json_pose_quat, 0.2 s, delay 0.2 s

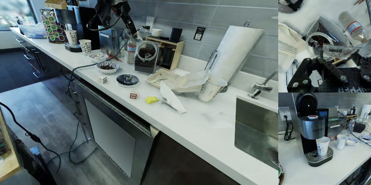R 698 -238 240, 65 0 -76, 38 87 33, 72. Camera 207 -676 326, 66 47 -58, 63 -77 10
{"arm": {"position": [0.698, -0.238, 0.240], "rotation": [0.336, 0.241, 0.906, 0.091], "gripper": 0.072}}

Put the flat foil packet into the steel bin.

{"arm": {"position": [0.742, -0.105, 0.276], "rotation": [0.315, 0.177, 0.918, 0.161], "gripper": 0.058}}
